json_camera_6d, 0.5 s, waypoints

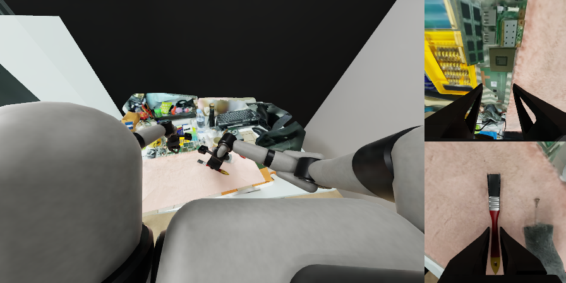R 3 141 674, -25 57 78, 49 -62 61, 19. L -228 47 757, 0 68 73, 23 71 -67, 56. Base. Camera 591, 0 -70 -72
{"right": {"position": [0.003, 0.141, 0.674], "rotation": [-0.834, -0.538, 0.124, 0.492, -0.620, 0.611], "gripper": 0.019}, "left": {"position": [-0.228, 0.047, 0.757], "rotation": [0.973, -0.168, 0.157, 0.230, 0.710, -0.666], "gripper": 0.056}, "base": [0.000, 0.000, 0.000]}

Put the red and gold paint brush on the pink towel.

{"right": {"position": [0.003, 0.140, 0.674], "rotation": [-0.836, -0.536, 0.120, 0.489, -0.627, 0.606], "gripper": 0.013}, "left": {"position": [-0.230, 0.021, 0.724], "rotation": [0.973, -0.168, 0.157, 0.230, 0.710, -0.666], "gripper": 0.056}, "base": [0.000, 0.000, 0.000]}
